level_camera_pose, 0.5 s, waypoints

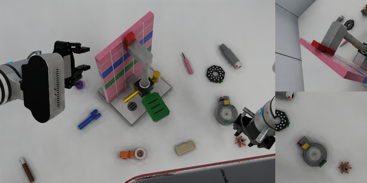R 245 731 169, -1 100 1, 77 2 -64, 30. L -111 595 297, 49 67 56, -2 65 -76, 30. Camera 831, 0 93 36, 100 0 0
R561683292499600501577502436030 L472649324549567556498565424030

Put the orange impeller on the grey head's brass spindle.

R562684292500600500575500434030 L472649324549567556498565424031
